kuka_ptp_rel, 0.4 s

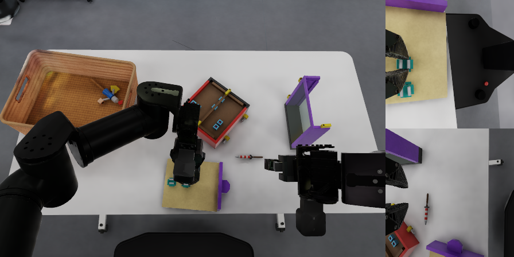R joints -103 -77 120 -135 46 -23 61, 354 -242 157, 34 1 -94, -4 100 0, 25. L joints -65 11 -89 -60 -11 -46 -86, 325 1 31, -39 2 -92, 9 100 -1, 15. Camera 146 -6 872, 39 -1 -92, 2 -100 2

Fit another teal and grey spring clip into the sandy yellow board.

R: GRIP(25.1)
L: PTP_REL {A1 -0.12, A2 -0.02, A3 0.03, A4 0.08, A5 0.25, A6 -0.15, A7 0.06}
L: GRIP(30.6)
